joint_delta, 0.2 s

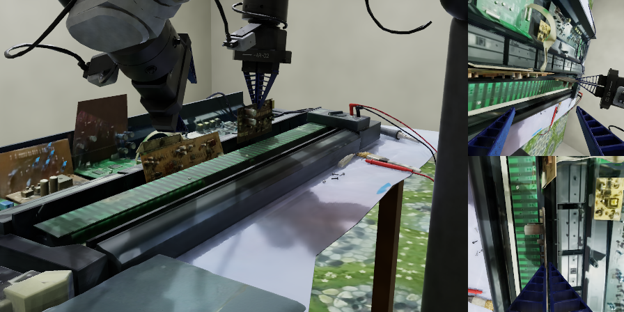R joints -51 -30 46 -79 -53 82 -133, 394 -108 126, 1 17 -98, 100 -2 0, 6. L joints -15 41 -15 -81 98 60 83, 372 145 166, 28 -77 -57, 19 -54 82, 84. Camera -155 822 314, 53 -81 -26, -84 -54 0

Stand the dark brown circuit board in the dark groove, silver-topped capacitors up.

R504511506524506483491494 L500500500500500500500501
